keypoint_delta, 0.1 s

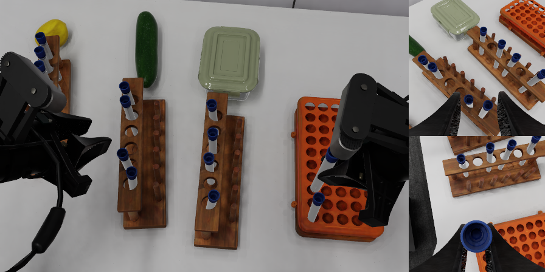R 146 495 233, -49 85 18, 30 -4 95, 11. L -136 503 280, 55 66 51, 70 -3 -72, 29. Camera 739, 0 87 49, 100 0 0

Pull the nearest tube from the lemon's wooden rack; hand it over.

R521510501501498510494500488 L485508513488495528470493522
